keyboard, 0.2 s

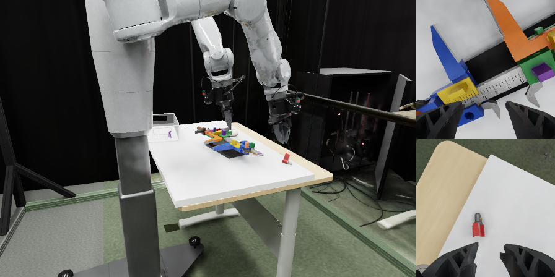R 278 324 945, 20 97 -14, -66 3 -75, 26. L 86 290 1030, 19 98 1, -4 -1 100, 40. Camera 422, 0 32 95, 100 0 0

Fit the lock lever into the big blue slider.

R> d9 f10 w9 k2 q3 x1 L> s1
